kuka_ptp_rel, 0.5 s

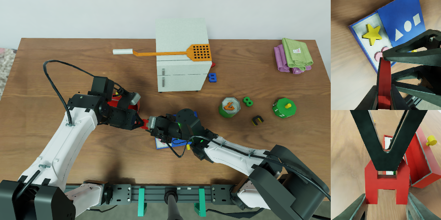R joints 44 94 33 33 -27 -27, 248 84 124, 27 87 -41, 96 -20 22, 35. L joints -8 83 58 -57 37 6, 249 120 153, 4 -61 -79, -28 -77 58, 12. Camera 67 33 794, 34 -1 -94, 0 -100 1

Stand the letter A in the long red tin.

R: GRIP(50.4)
L: PTP_REL {A1 0.00, A2 0.00, A3 0.00, A4 -0.06, A5 -0.23, A6 0.00}
L: GRIP(5.4)
